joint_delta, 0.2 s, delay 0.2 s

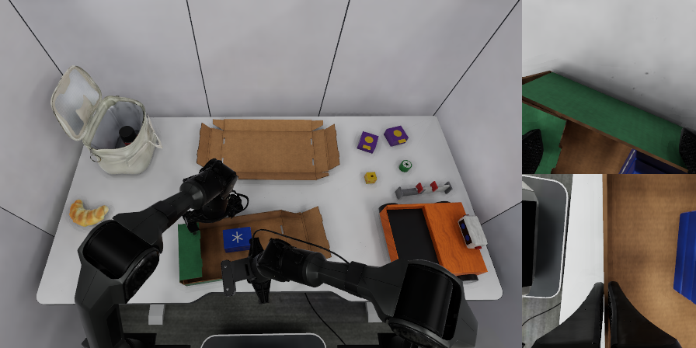R joints 63 110 -63 2 35 -39, 174 38 50, 9 24 -97, 98 14 12, 3. L joints -32 115 -79 8 68 -65, 308 144 62, -8 19 -98, 48 -85 -21, 99. Camera 10 19 856, 49 -1 -87, -1 -100 0

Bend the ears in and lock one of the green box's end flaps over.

R509519521509504503497 L533468568447402552501
